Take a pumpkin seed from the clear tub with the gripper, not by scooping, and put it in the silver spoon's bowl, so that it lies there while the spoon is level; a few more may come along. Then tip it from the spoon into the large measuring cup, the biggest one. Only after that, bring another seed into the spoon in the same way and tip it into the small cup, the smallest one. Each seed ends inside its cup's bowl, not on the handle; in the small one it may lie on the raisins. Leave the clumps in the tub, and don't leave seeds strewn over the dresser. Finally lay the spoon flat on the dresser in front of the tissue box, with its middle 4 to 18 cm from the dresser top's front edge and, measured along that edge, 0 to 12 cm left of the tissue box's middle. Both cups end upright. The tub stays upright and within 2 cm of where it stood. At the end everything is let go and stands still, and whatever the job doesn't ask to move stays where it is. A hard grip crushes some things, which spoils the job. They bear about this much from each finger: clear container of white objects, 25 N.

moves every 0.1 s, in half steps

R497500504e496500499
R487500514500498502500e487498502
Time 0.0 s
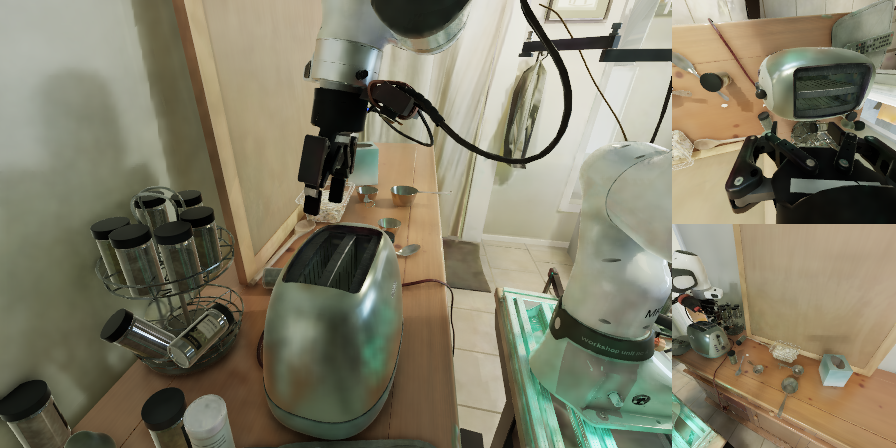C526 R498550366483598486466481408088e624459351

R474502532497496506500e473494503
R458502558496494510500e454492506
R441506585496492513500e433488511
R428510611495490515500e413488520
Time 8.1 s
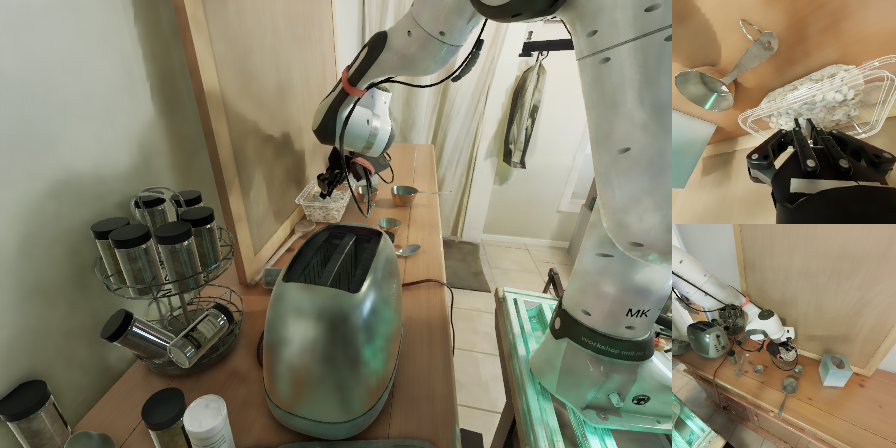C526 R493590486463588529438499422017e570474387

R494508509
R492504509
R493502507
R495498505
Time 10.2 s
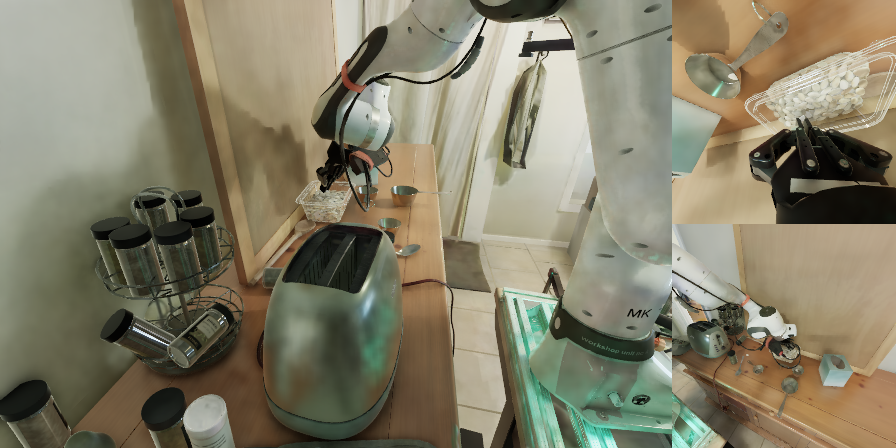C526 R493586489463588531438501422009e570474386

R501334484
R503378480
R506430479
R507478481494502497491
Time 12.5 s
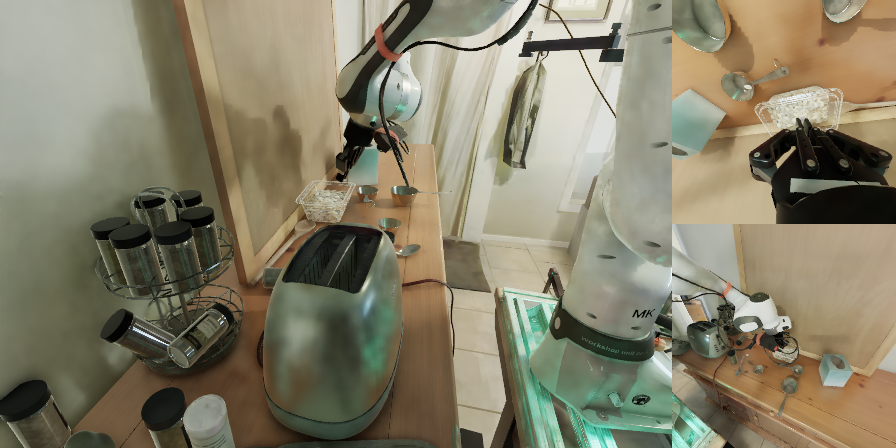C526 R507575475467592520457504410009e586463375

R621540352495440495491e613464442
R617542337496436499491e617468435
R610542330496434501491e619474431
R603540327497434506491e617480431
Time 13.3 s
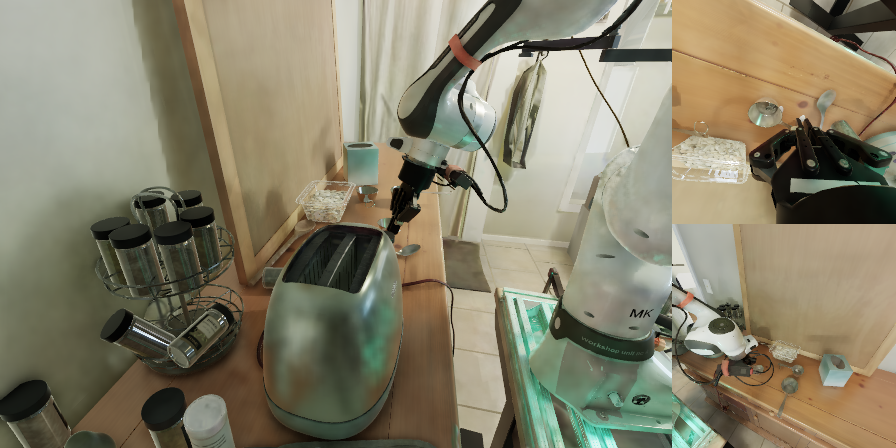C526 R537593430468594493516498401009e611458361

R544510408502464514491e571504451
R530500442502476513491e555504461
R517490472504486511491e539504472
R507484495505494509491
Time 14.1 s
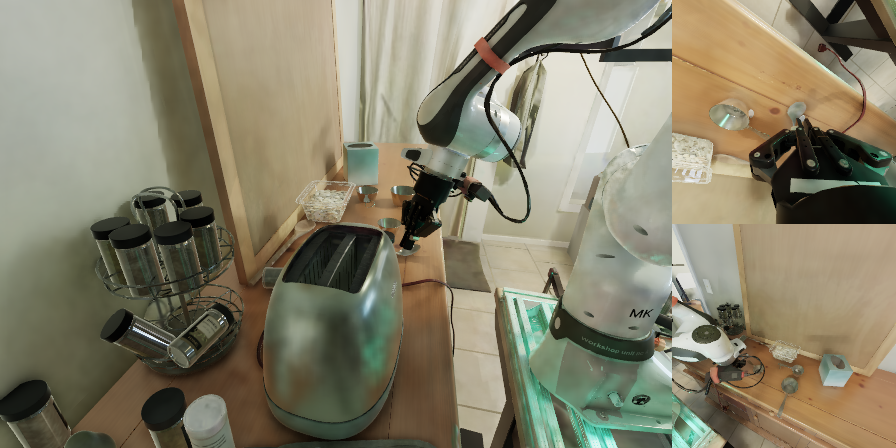C526 R542595418466593488529498404009e618458357

R502488513503500507491
R501490508
R499494504
hold
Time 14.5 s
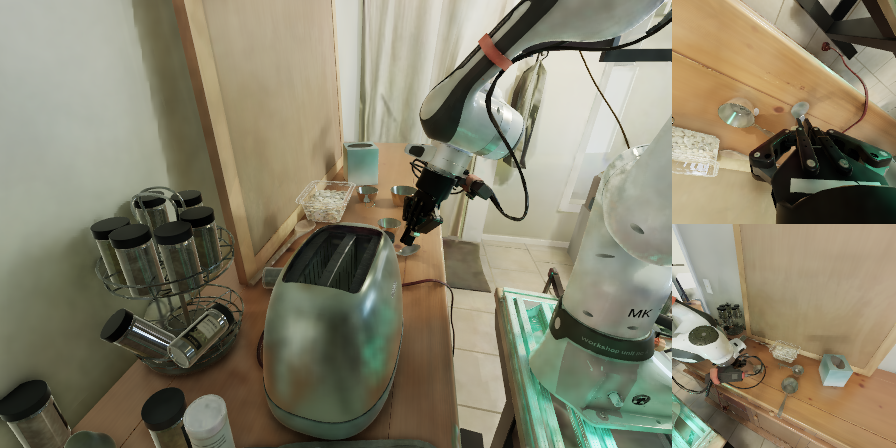C526 R542593420463592489529500404009e620458356

R499502496
R499504496
R498502498
hold
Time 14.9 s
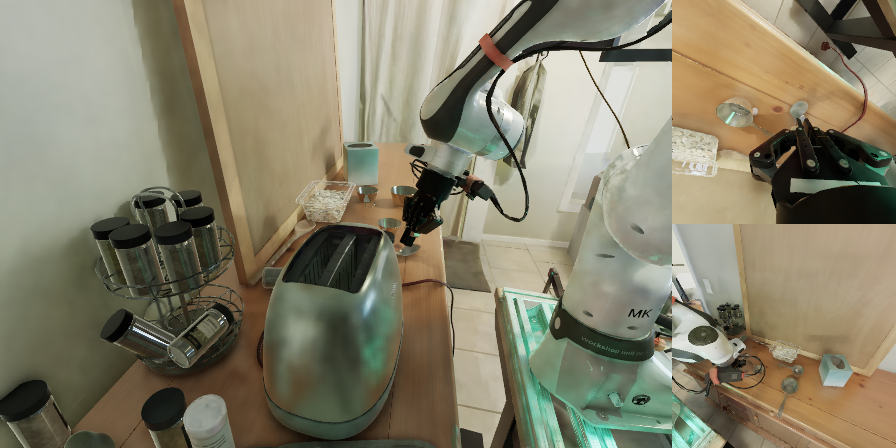C526 R542593420463592489529500404009e620458356

hold
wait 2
R501512506
R502522511
R502526511
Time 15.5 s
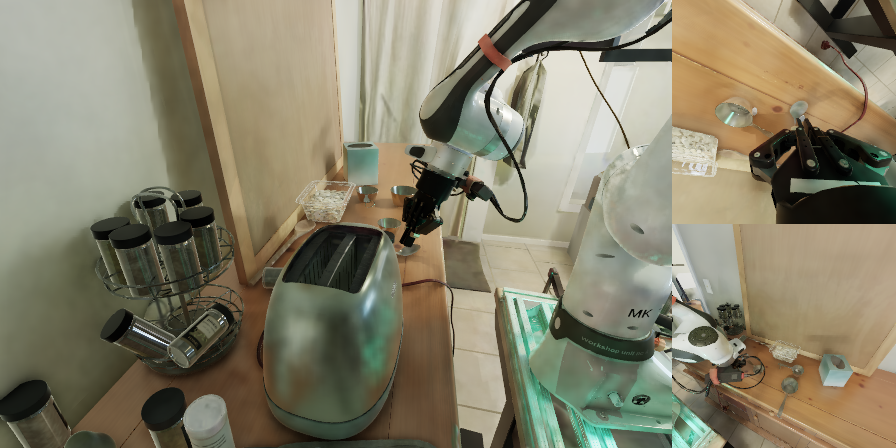C526 R542594419463592489529500404009e620458356

R502528513
R500520512503500496514
R496512513503500496510
R493508515504500499510
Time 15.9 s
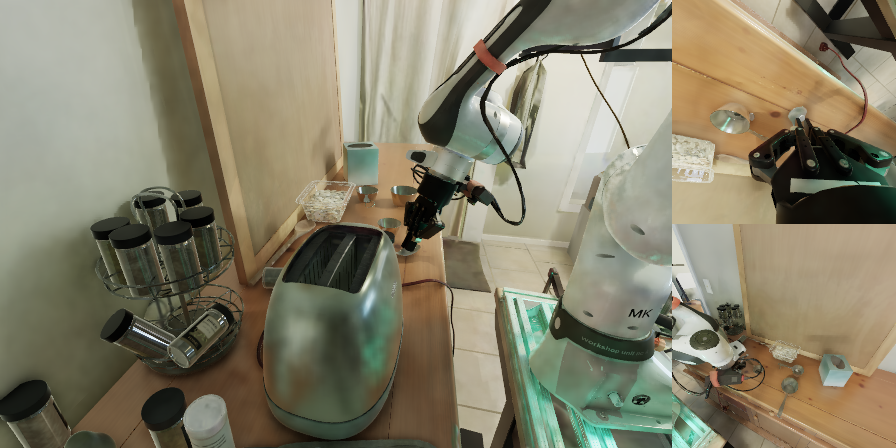C526 R543596419463592487529499404015e617458357

R493506515504500499508
R485498514497498483500
R480492511487496469500
R473486505479496456500
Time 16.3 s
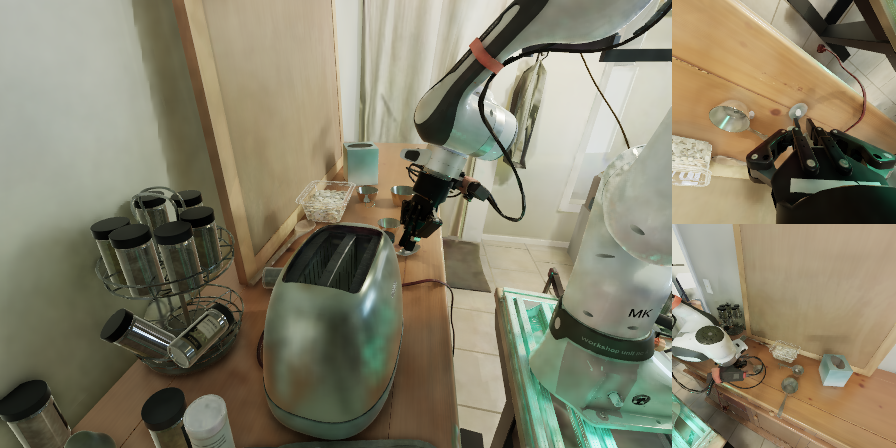C526 R542595419467593486530496405018e616458358

R473486505477496447500
R474500508477496445500
R478512510477498447500
R485520514483500458500
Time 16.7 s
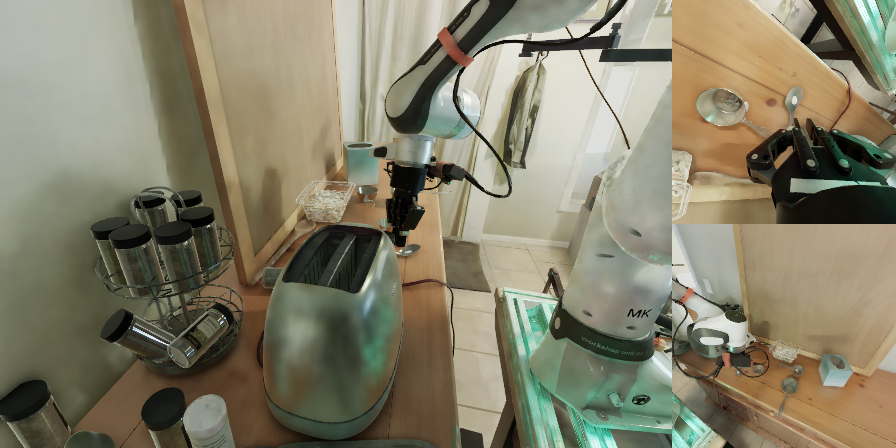C526 R537592417488596474531479407018e607458362

R493528517489500472500
R497530516495500483500
R500528510498500487500
R501524506499502492500
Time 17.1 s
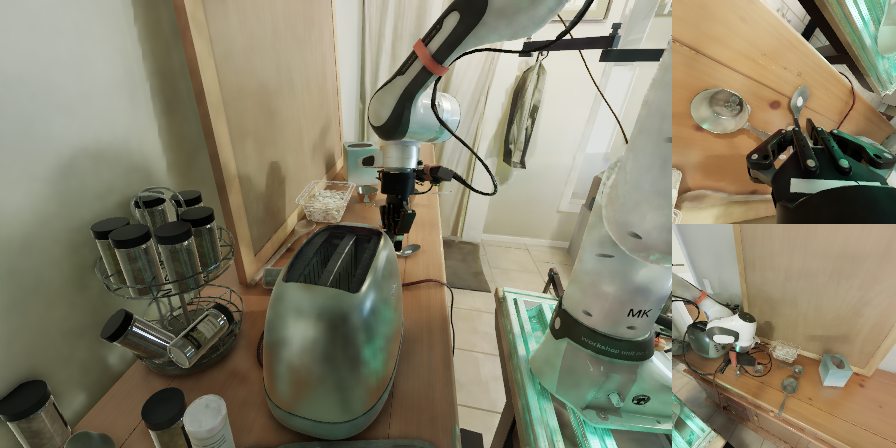C526 R536596418497595469529471409018e598459367

R497520504501502492500
R493520505
R493518507
R492514509
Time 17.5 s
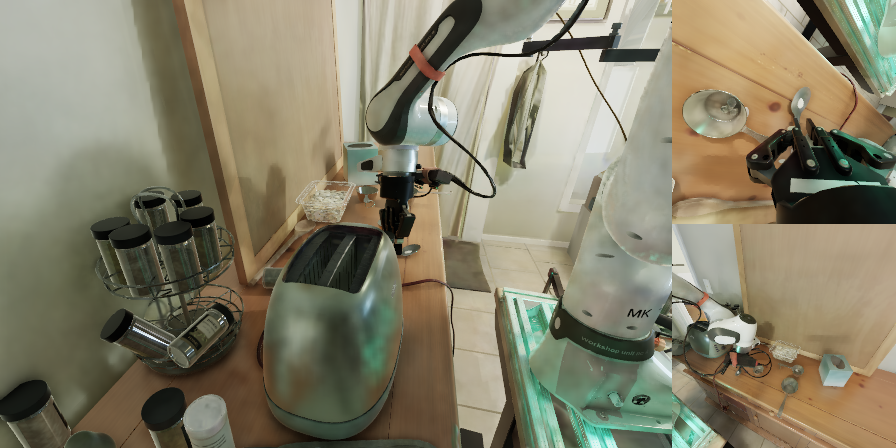C526 R536598417499595469529470409018e596459368

R492512509
R495510507
R495510507
R495508505
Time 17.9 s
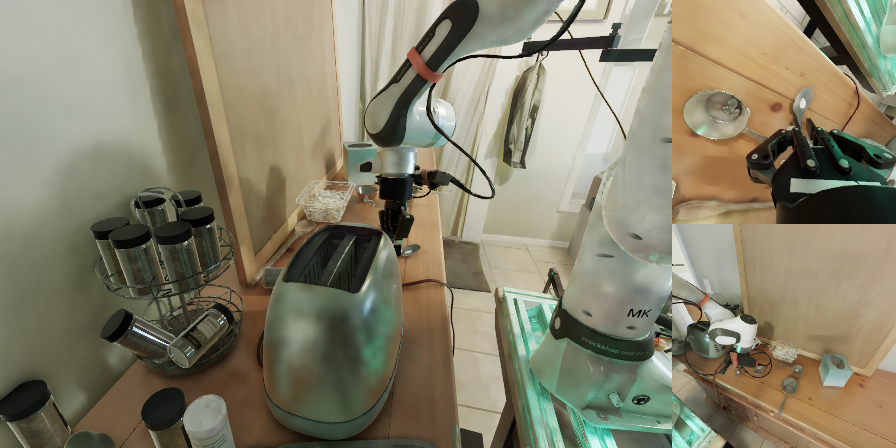C526 R535599418499595469528471409018e595459369

R495504505
hold
hold
hold
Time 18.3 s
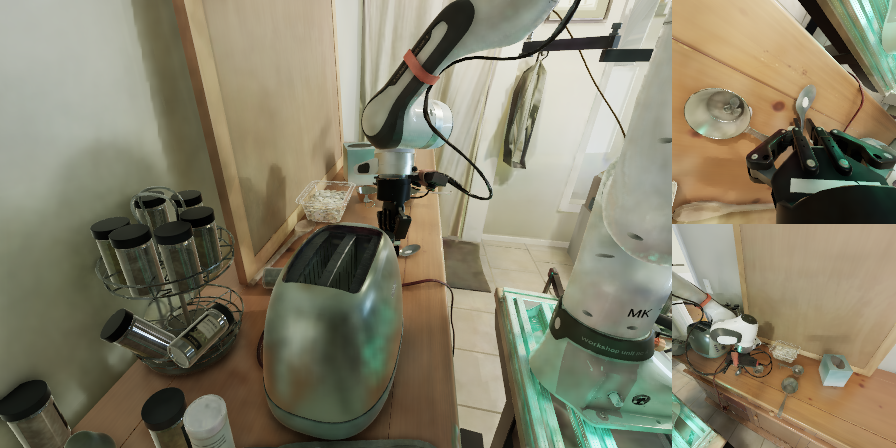C526 R534600418499595470527471408018e594460369

R504498501
R504498499
R504498499
R504498499
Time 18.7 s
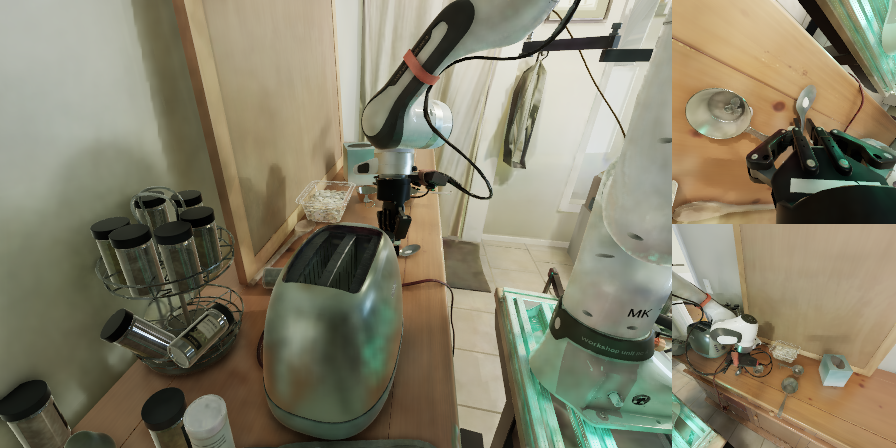C526 R534600419500595470527471408018e594460369

R502498498
hold
hold
R502498498500500502481
R502500498500500502481
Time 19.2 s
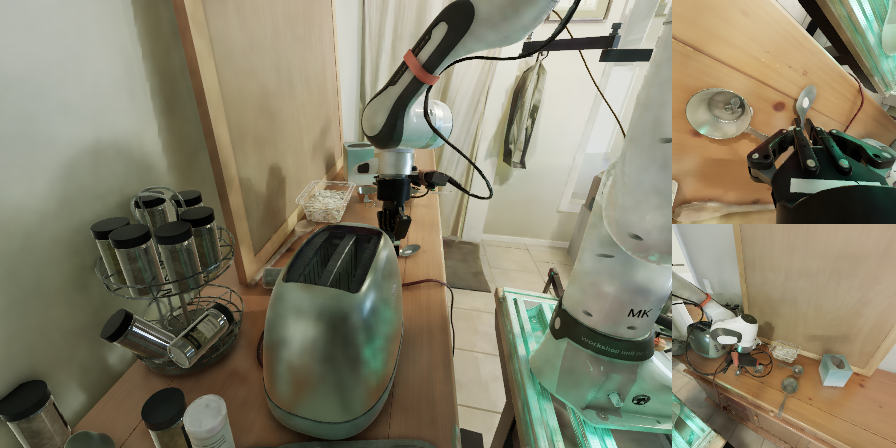C526 R534600419500595470527471408012e594460369

R502500498500500502484
R502502498500500502492
R501460516497498506492
R502420533496496510492
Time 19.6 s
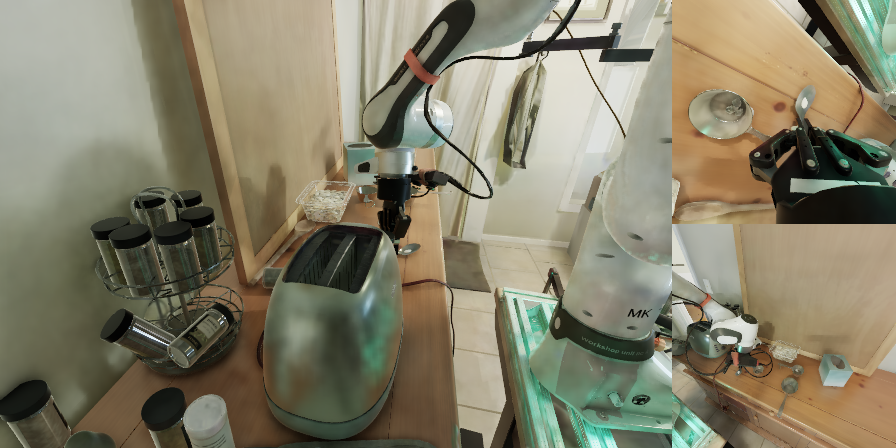C526 R535599419499595470527471408008e595460369

R502402561494494513492
R502398585493492517492
R505424598493490517492
R507454603491490515492
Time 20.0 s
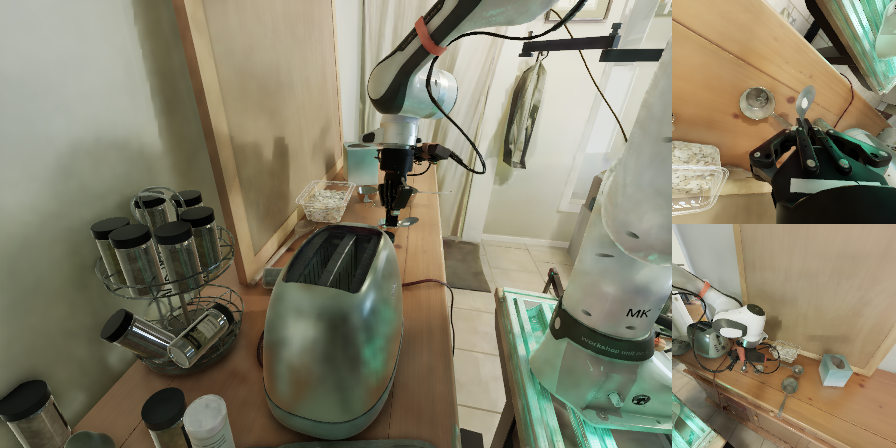C526 R535585431493595469531473409008e599459369

R503478600490490512492
R494496572490492509492
R489504575490494509492
R486506581490492509492
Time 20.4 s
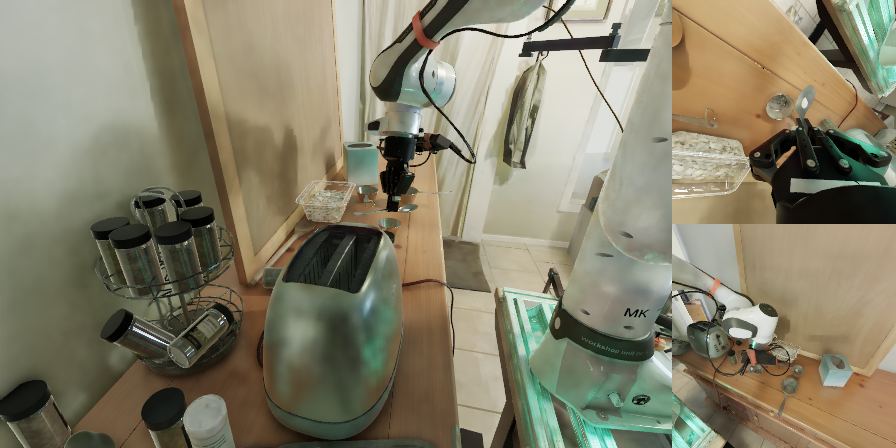C526 R536582442490594468534473410008e595461373

R488502593490492510492
R489502575490494509492
R490500580490494510492
R490500583490492512492
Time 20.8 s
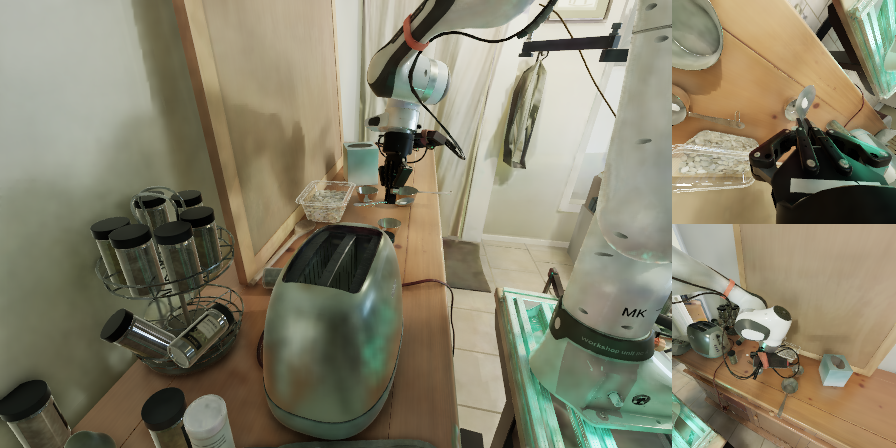C526 R537582452487593467536473411008e591463379

R488498595489492514492
R489500577492494511492
R490502581492494511492
R487502585490492512492
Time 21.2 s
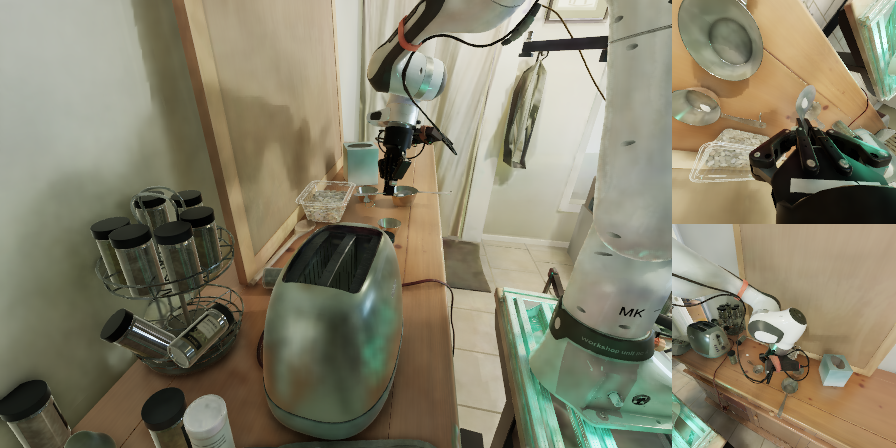C526 R537580464484592465538473412008e586467386

R487500589489492514492
R489502577492492513492
R488506571492492511492
R486508560492492511492
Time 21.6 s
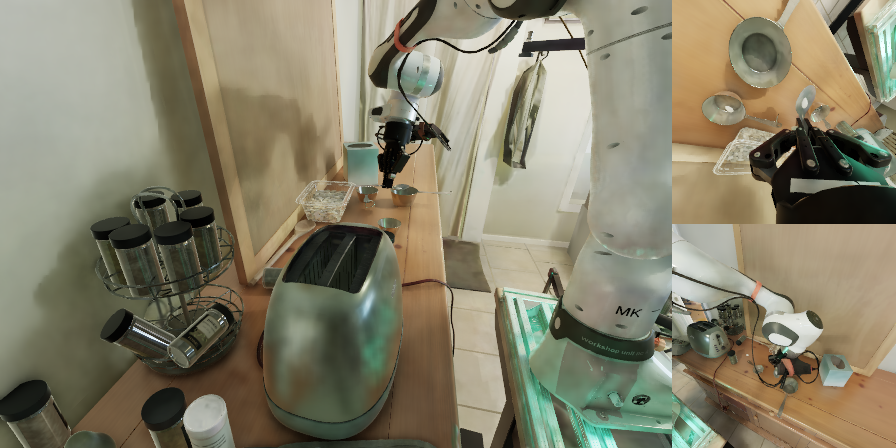C526 R538579474481591463541473413008e583472393

R485506554492492511492
R486506548492494511492
R487506542492494509492
R486506534492494509492
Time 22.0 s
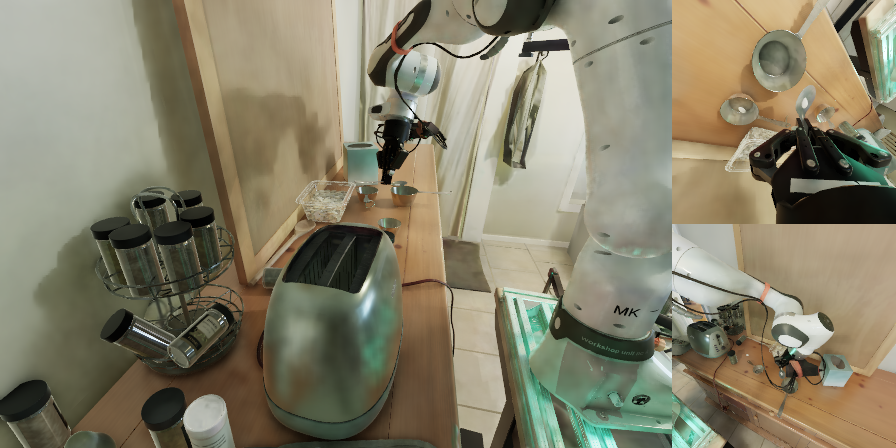C526 R538579481480590462542473414008e581476399

R485506530492494509492
R483506526494494511492
R486508524494494511492
R486508524494496511492
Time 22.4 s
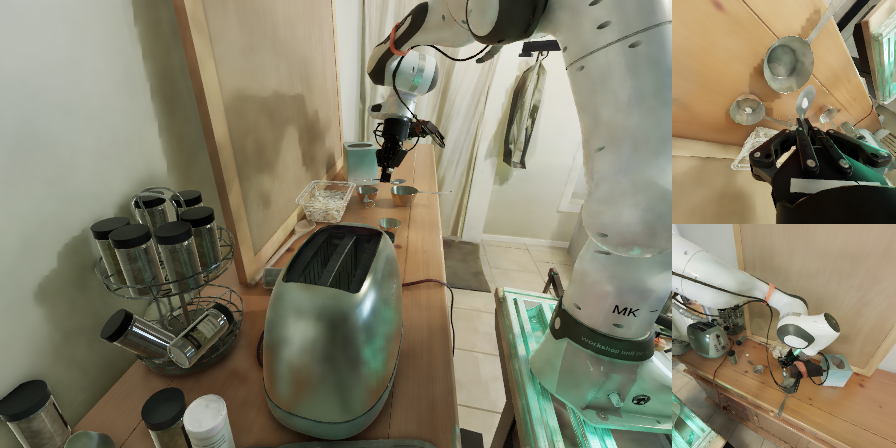C526 R537579485480590462543473414008e580479402

R487508516492496509492
R486508512492496509492
R485508506492496509492
R483508503494496509492
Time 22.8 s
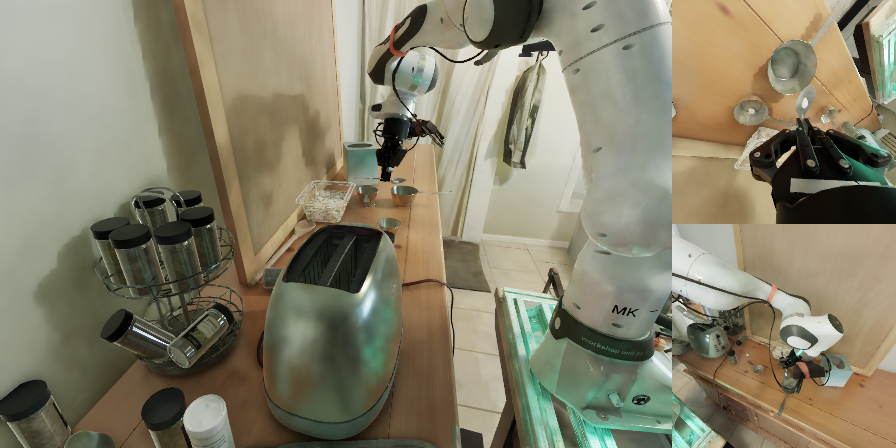C526 R538579487480590461543473414008e580480403

R484508501494496509492
R486508500494496509492
R489508502495496507492
R495506503497498506492
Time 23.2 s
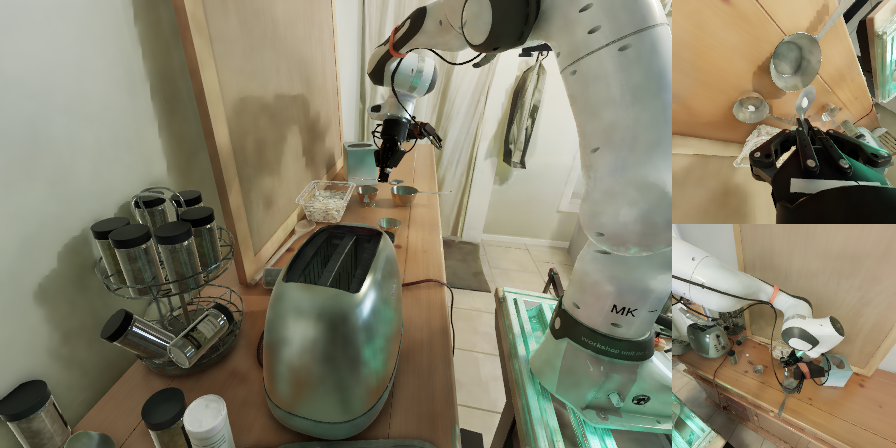C526 R536579487477588459546472415008e580481405

R497504504
hold
R498496498
R498496498
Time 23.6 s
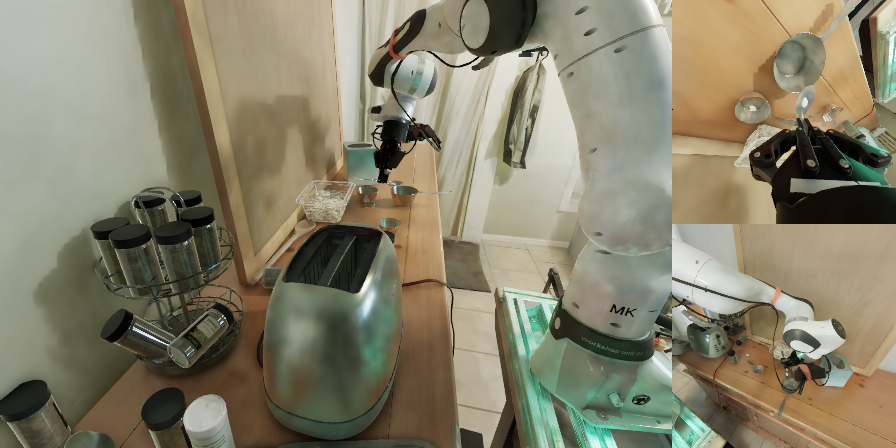C526 R536580487476588458546473416008e580482406

R499496496
R501498496
R501498496
R501498496
R501498496
R501498496
R502496498494500511492
R504494501487500526492
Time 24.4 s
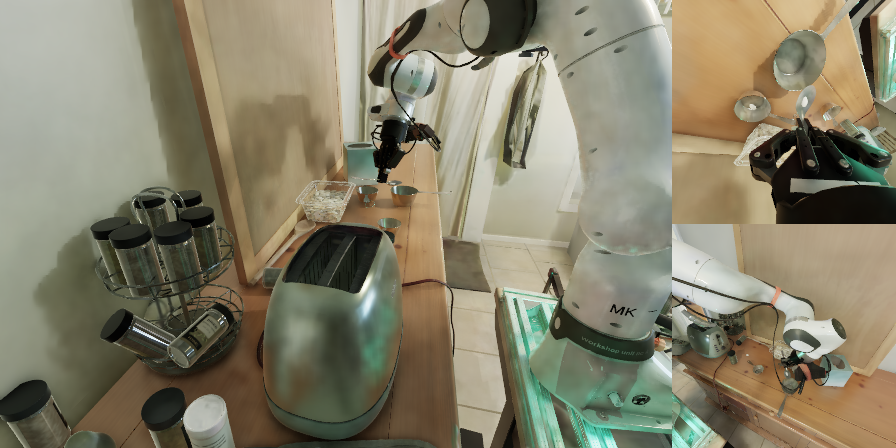C526 R535579487475587457547473416008e580482406

R507492505483500538492
R512494514482500546492
R515500521482500548492
R510504522482498548492
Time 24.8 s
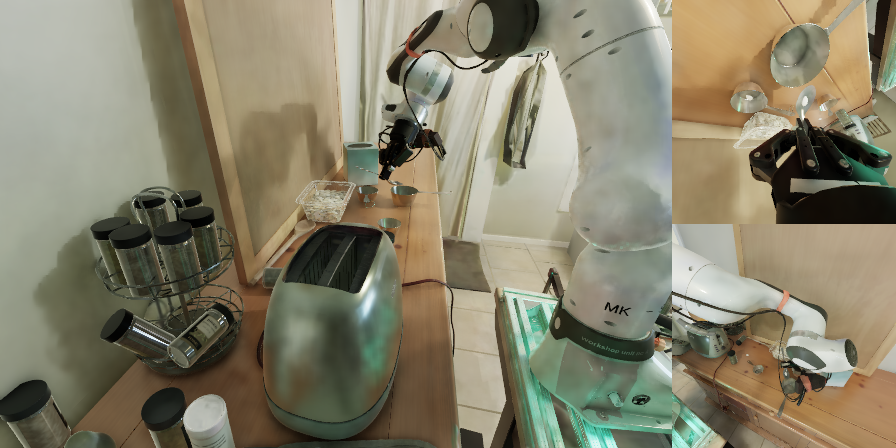C526 R537577487456575450551475418008e585484411

R508506522480498547492
R506508521480496545492
R508510524482496546492
R512510524482498548492
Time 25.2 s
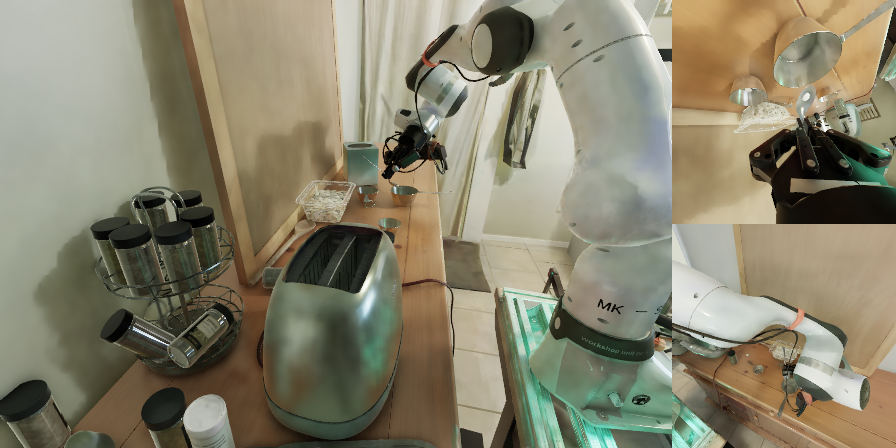C526 R539576488441557443557480420008e591491418

R514512525482498548492
R518512525482498548492
R520514524482498548492
R520516524482498548492
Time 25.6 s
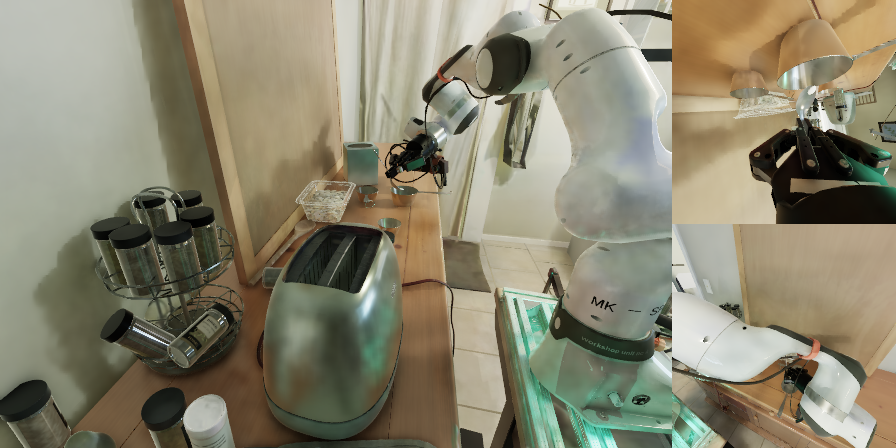C526 R541576489429536439560485422008e597501425

R515516521488498534492
R509516518494496521492
R502512513498496510492
R496506510501496504492
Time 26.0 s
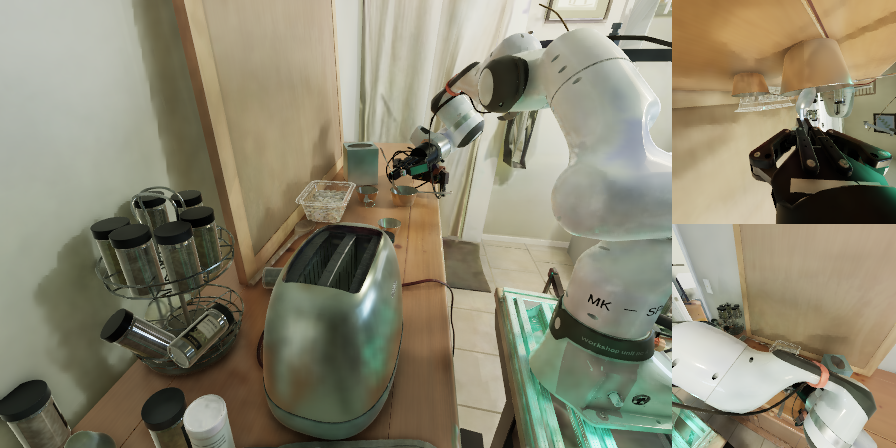C526 R543577491426525438562489422008e601509429

R489478504508496489492
R486456500512498476492
R486458487506510465492
R488468476502520456492
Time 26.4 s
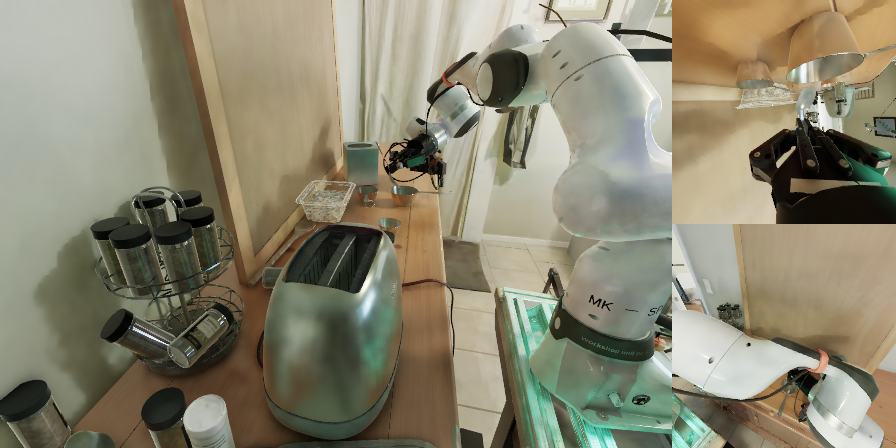C526 R540572492428532439561487422008e599504427

R496486453498532453492
R505502434494538452492
R510516433492540454492
R508522439490542454492
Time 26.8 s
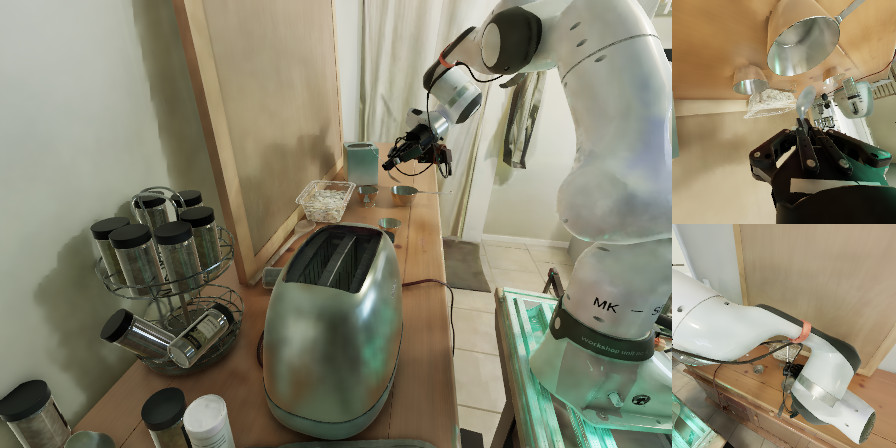C526 R538570490427545448547476415008e595490418

R509526447490542454492
R508528451490542454492
R512530451492542454492
R517530450492542454492
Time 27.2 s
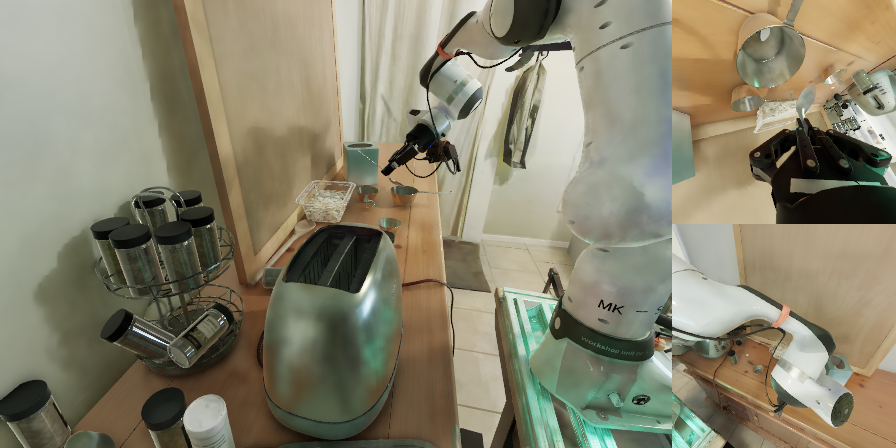C526 R537573486429559460521463409008e593479407

R521530447492542454492
R524528445491542456492
R528528446493542456492
R529528446493542456492
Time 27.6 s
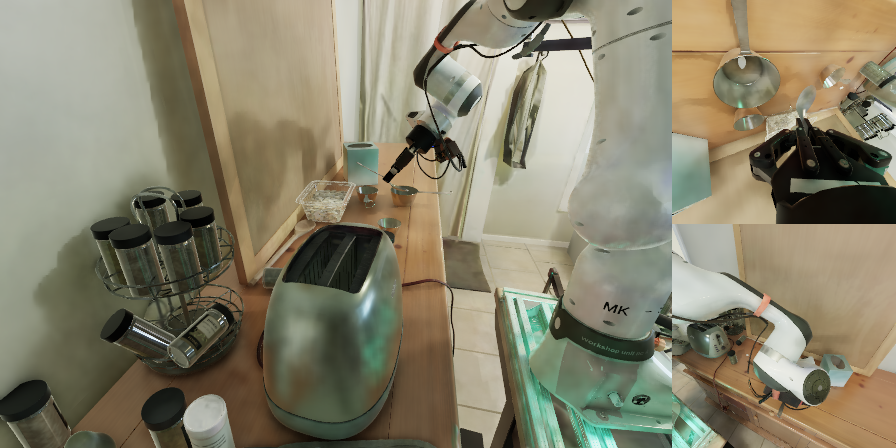C526 R538577481436571470495458410008e592471397

R531528447493542456492
R533528449493540456492
R535528449493540456492
R537526451493540456492
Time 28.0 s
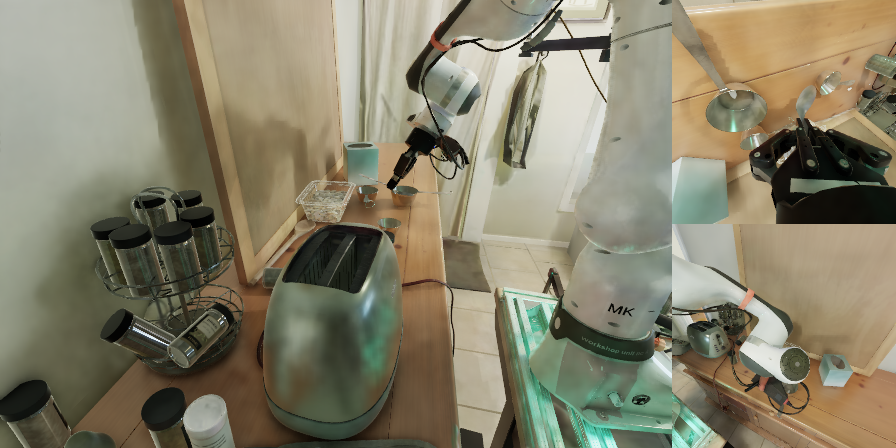C526 R540581476447582478469457415008e593467389

R540528456493540456492
R539528460495540457492
R540528466495540457492
R539530472495540457492
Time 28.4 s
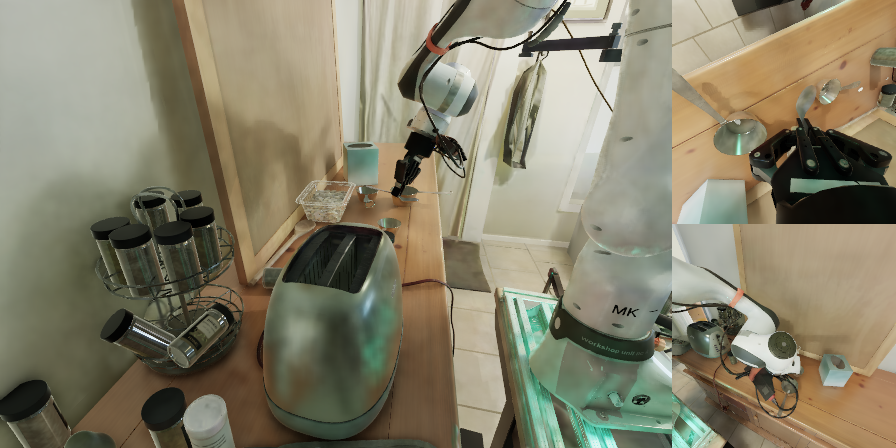C526 R544585472462591482446462425008e593464384

R538536466498534465492
R535542459499528471492
R530534465501518482492
R528534468502512488492
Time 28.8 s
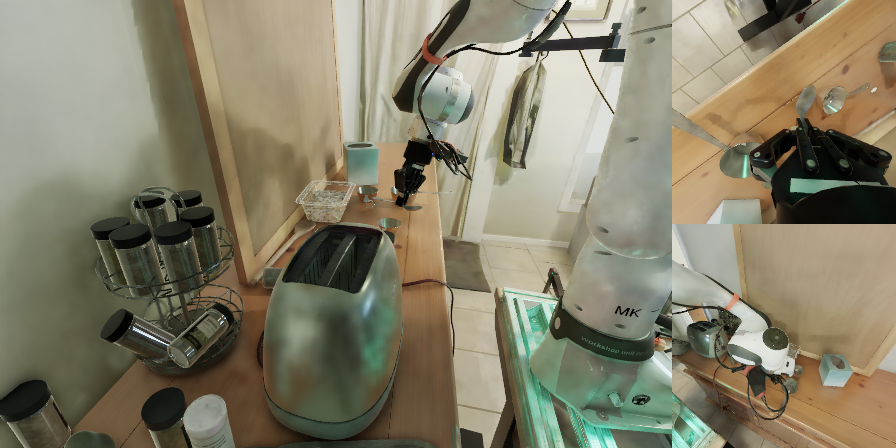C526 R547591468471594484433468433008e593464382

R522532475505506493492
R522532479505504495492
R518532481505504497492
R513528484
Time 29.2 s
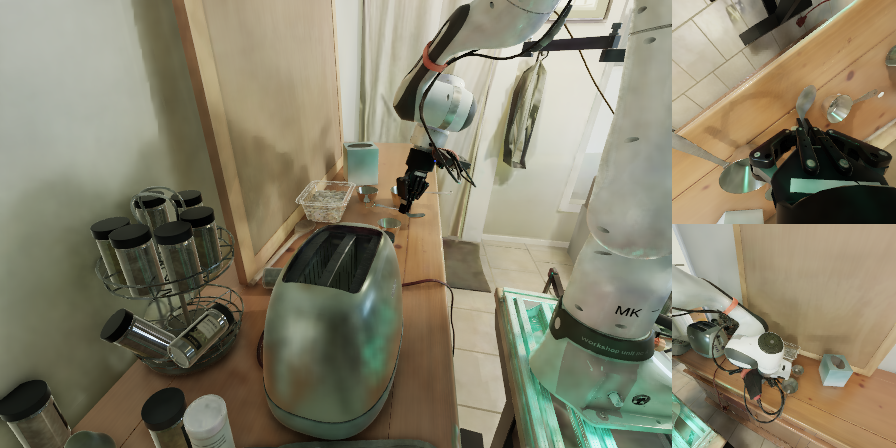C526 R549595465473595484431469435008e593464382

R510526488
R508524489
R508526491
R508528491
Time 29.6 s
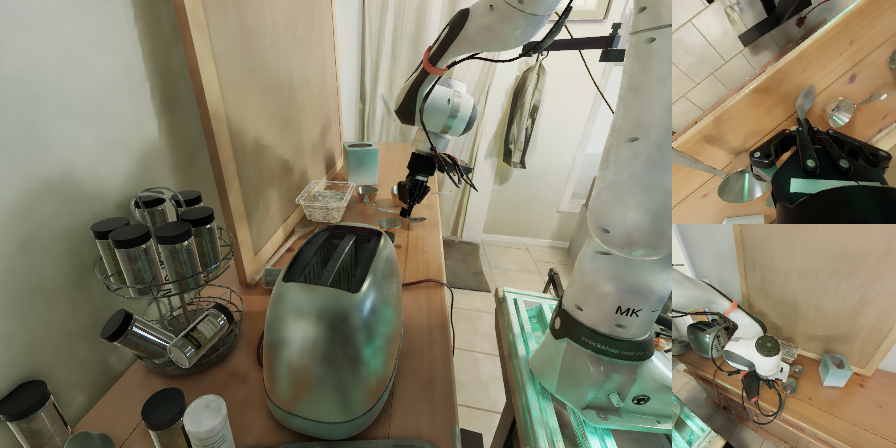C526 R549597464472595484430469435008e593464382

R505526493
R505520495
R505514497
R504510499
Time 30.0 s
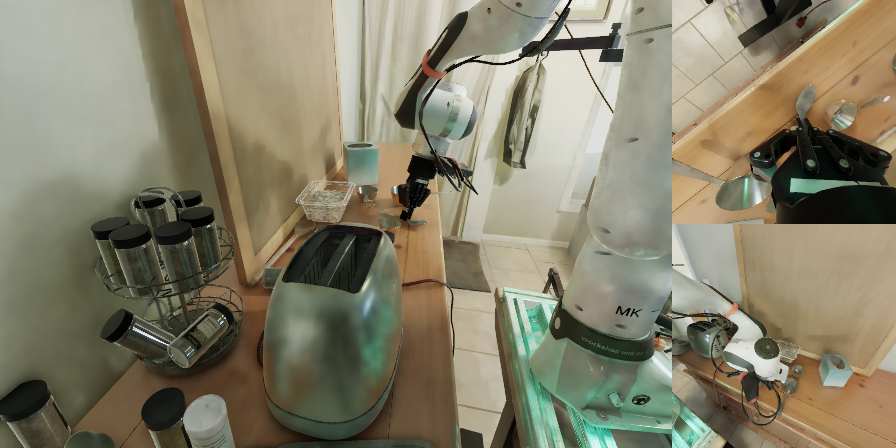C526 R549599463473595484430469435008e592464383

R504510499
R504510499
R504508499
R503506496
